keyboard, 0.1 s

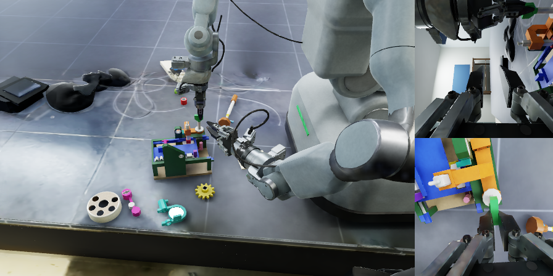R -25 733 966, 1 100 0, 2 0 100, 9. L 5 646 806, -63 1 78, 0 100 0, 20. Camera 873, 0 65 76, 100 0 0

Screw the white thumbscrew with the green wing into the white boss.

R> e4 x8 L> x1
